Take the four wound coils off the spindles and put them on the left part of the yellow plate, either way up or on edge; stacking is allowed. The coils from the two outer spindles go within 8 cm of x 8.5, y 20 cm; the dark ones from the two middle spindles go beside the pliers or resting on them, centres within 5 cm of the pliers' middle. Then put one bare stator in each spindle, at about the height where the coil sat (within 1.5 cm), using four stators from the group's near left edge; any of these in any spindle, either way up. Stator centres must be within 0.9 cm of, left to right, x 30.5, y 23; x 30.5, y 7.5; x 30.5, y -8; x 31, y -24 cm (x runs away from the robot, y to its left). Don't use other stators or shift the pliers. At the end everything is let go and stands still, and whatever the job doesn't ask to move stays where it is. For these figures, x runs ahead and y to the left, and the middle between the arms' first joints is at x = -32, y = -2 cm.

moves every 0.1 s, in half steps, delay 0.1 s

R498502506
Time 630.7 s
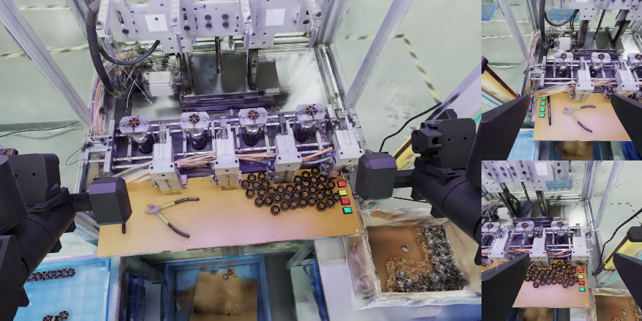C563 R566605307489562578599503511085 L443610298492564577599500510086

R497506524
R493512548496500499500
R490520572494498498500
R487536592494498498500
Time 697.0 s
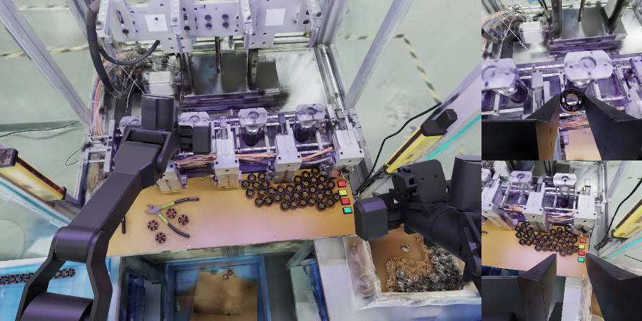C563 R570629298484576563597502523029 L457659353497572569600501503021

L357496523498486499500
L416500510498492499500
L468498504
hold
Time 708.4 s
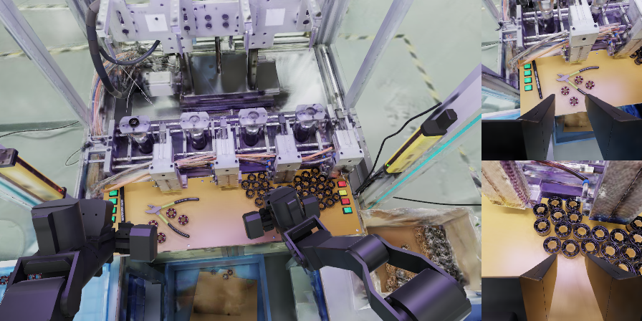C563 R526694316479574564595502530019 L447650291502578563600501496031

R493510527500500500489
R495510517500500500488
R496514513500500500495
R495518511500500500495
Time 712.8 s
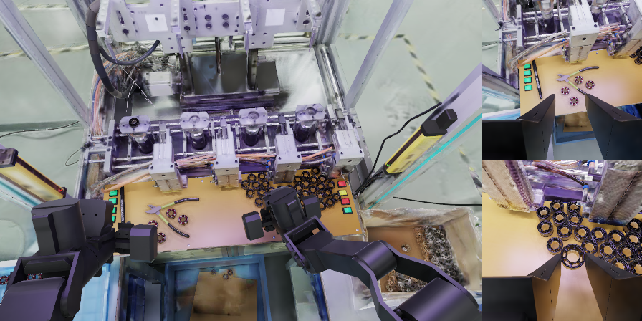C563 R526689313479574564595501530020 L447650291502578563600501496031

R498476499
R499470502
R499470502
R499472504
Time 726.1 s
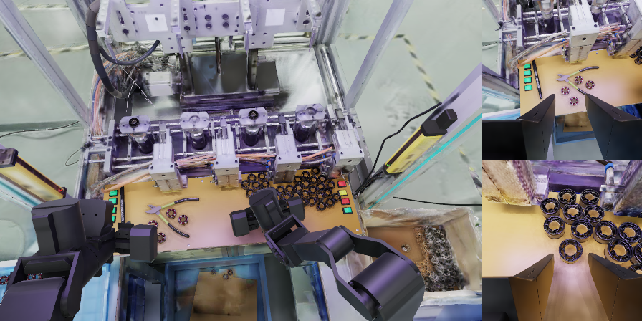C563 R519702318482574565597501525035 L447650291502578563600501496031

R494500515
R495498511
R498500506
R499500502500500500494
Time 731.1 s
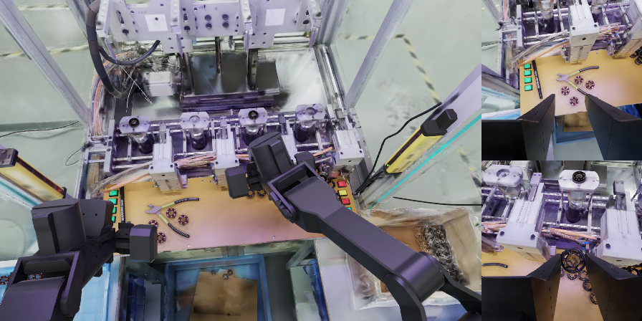C563 R523657335484574565597501522021 L447650291502578563600501496031

R609490638500510500500
R625492634501510498500
R630498617501508498500
R615500588502506501500
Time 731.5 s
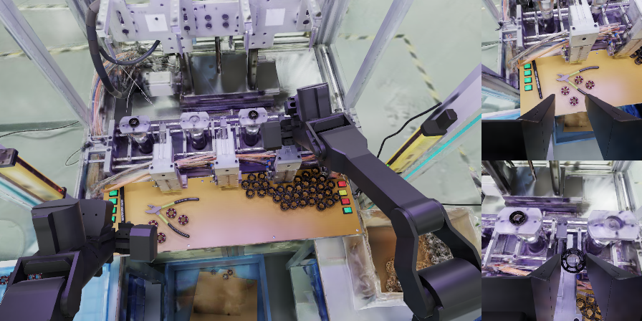C563 R544657358489575565599501516021 L447650291502578563600501496031

R577502552
R530500521
R501498504
hold
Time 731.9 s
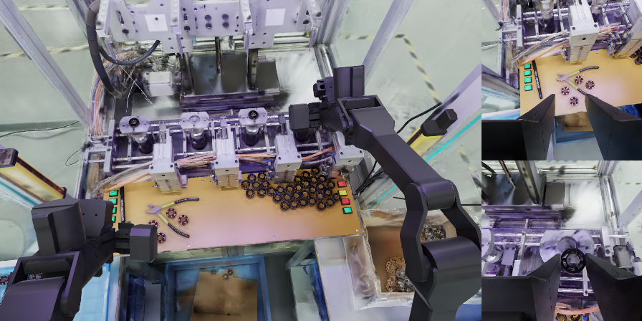C563 R553657364489574566599502515021 L447650291502578563600501496031

hold
hold
hold
R497504512512502501500
R494508521522502502500
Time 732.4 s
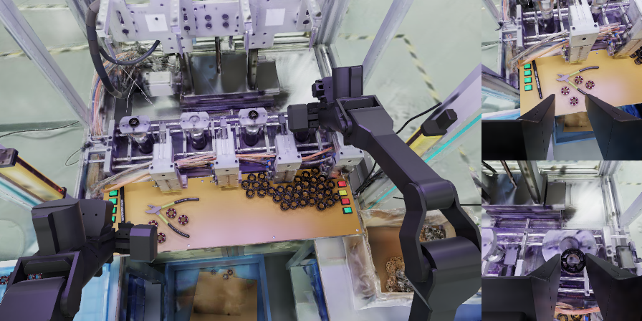C563 R553658365488573567599502515021 L447650291502578563600501496031

R494510523524500503500
R494510523524500503500
R497514526524500504500
R495516526524500504500
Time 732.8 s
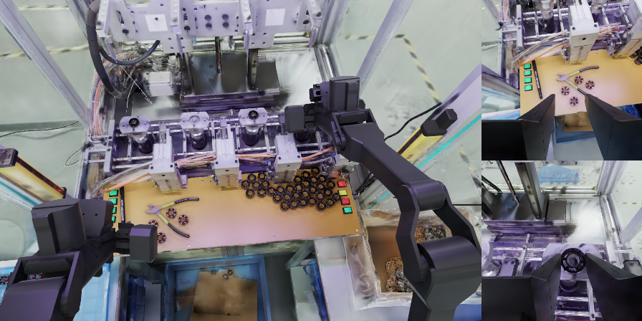C563 R552660370487560579599501515021 L447650291502578563600501496031

R498510516514500502500
R500512506
R499518502
R499518502
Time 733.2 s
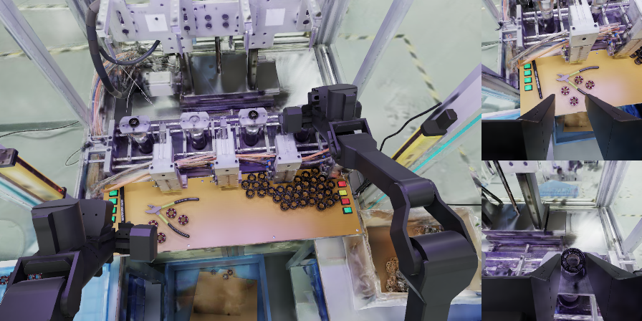C563 R552663372487554583599501515021 L447650291502578563600501496031

R498516499
R501508496
R502510492
R501512488496500499500
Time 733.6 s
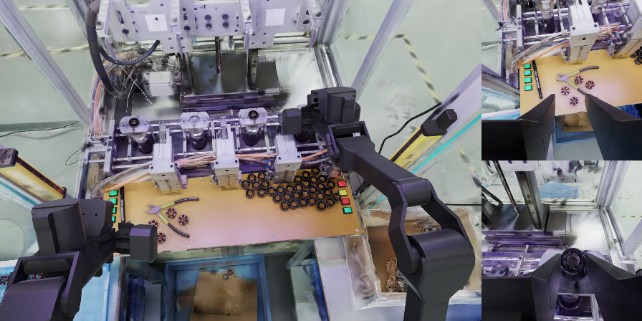C563 R552664372487553584599501515021 L447650291502578563600501496031

R501510488494500498500
R500510494480500497500
R501508498470500496500
R498504501466500495500
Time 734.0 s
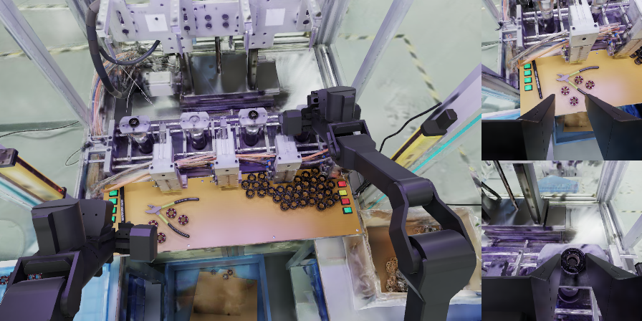C563 R552664371488562577599501515021 L447650291502578563600501496031

R500508500468500495500
R500506500478500498516
R501504498488500499516
R501502498494500498510
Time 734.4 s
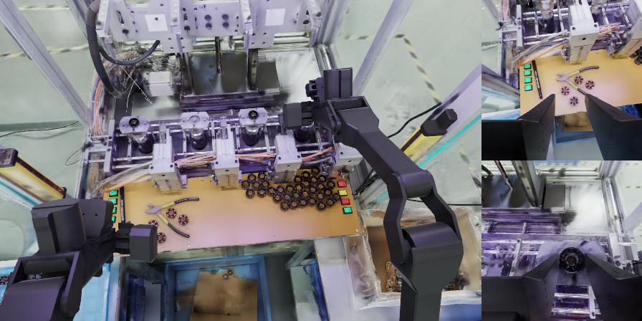C563 R552665371489574566599501515038 L447650291502578563600501496031

R499494502
R499490502
R500488500
R500482492500500500524
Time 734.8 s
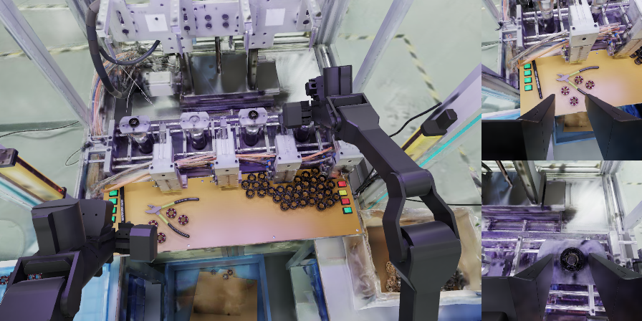C563 R552663371489575566599501515041 L447650291502578563600501496031

R502476486502500501524
R505478481500500500512
R507478481
R503478480
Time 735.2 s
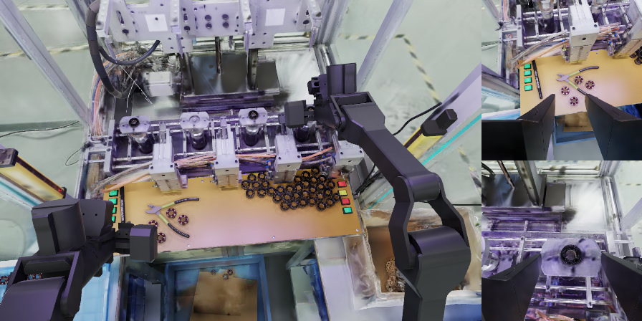C563 R553659367489574566599501515059 L447650291502578563600501496031

R505476481
R502484486
R500494494
hold
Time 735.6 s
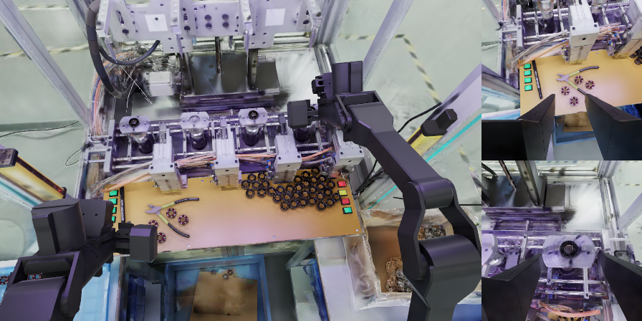C563 R553656365489574566599501514059 L447650291502578563600501496031

hold
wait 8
R501494496
R510484480
R519462462500498500500
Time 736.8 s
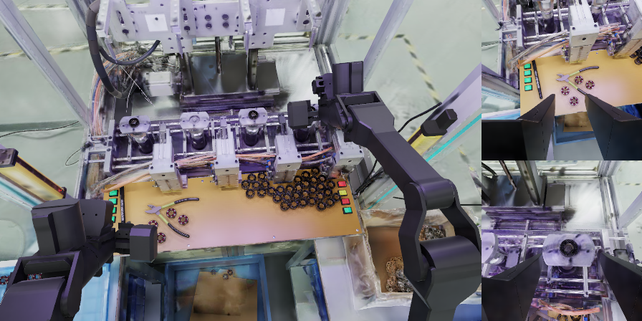C563 R554655364489575566599501515059 L447650291502578563600501496031

R529444442
R532436422498496499500
R535432402
R536434385498496499500
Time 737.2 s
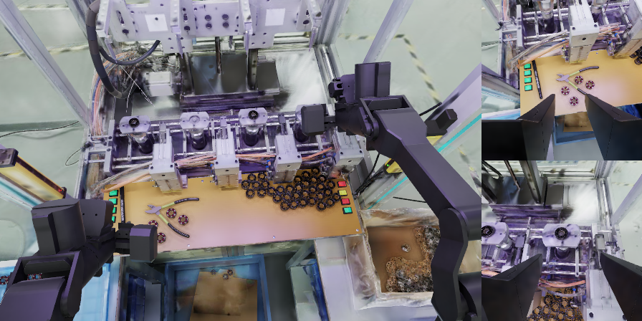C563 R561640346488575565599502517059 L447650291502578563600501496031

R537444375499494498500
R532454370499494498500
R529466367498496499500
R523480372498496499500
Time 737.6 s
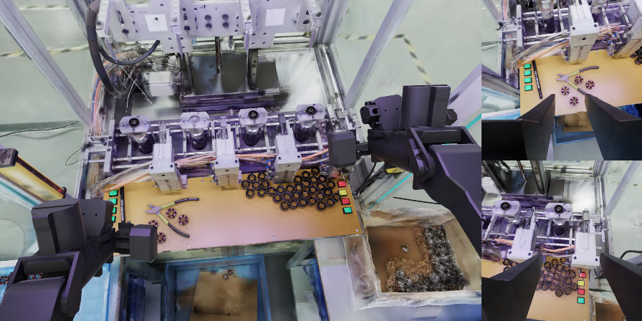C563 R566631324486575564598501520059 L447650291502578563600501496031

R518494381
R512498395500496500500
R509506413
R505506437500496500500
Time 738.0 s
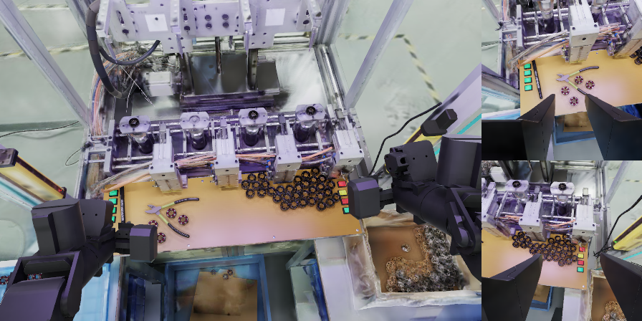C563 R570629302484575564598502522059 L447650291502578563600501496031

R504508464
R502502486
hold
hold
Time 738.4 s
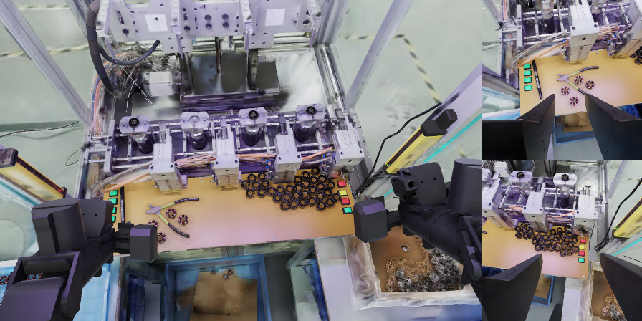C563 R570630297483576563597502523059 L447650291502578563600501496031

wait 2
L502502507
L513506522500504500500
L527512545502506501500
L545524564504508501500
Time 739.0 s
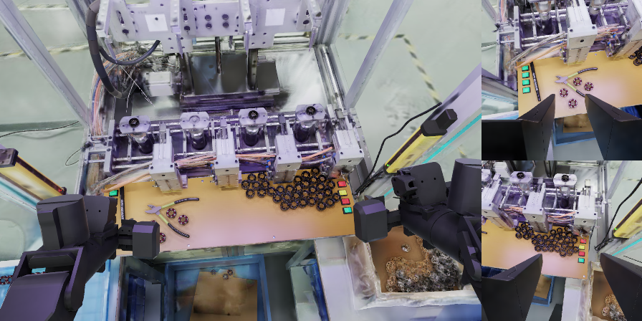C563 R570630298483575564597502524059 L449651295504578563600501493031

L563534580506510500500
L582548587506512500500
L600558588508514500500
L616568582508514500500
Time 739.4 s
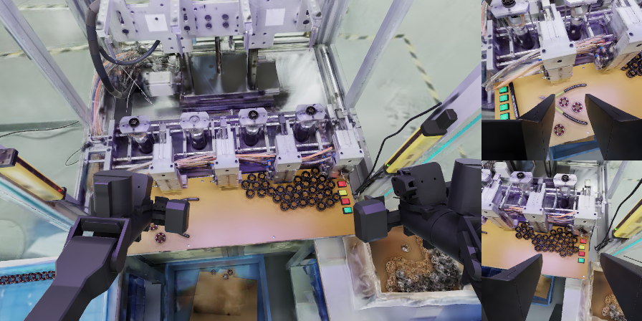C563 R570630297483575563597502524059 L465661311509575566599502485031

L628580569509514498500
L634586556509514496500
L635592537507514496500
L627590521507514496500
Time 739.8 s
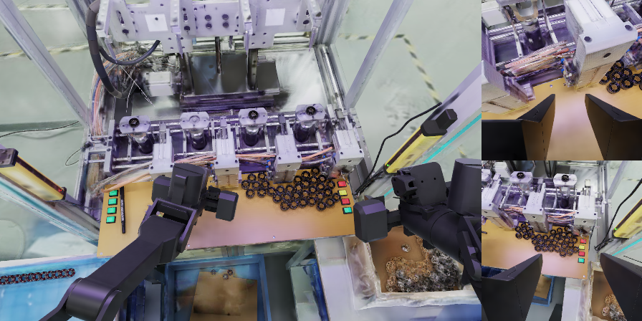C563 R570630297483575563597502524059 L491678322517571569597501475031

L612582506507512496500
L592572496505510495500
L568554494503506497500
L538532496
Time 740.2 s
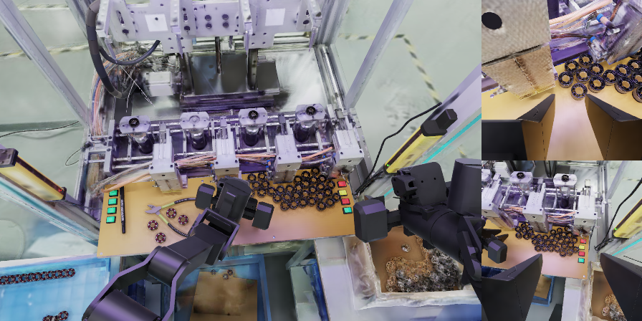C563 R570630297483575563597502524059 L510693322523568570595500468031

L516514496
hold
hold
hold
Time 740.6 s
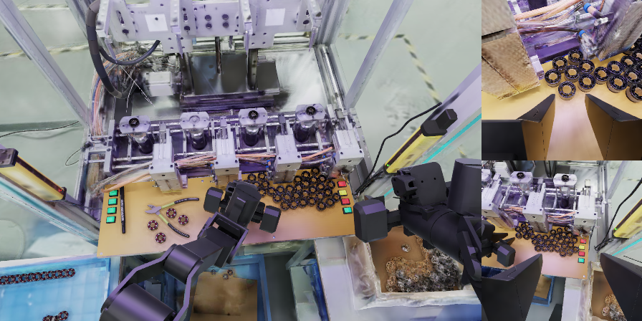C563 R570630297483575563597502524059 L512694322523567570595500468031

hold
L500512506
L503522511
L505526514
L503520511
L504520509
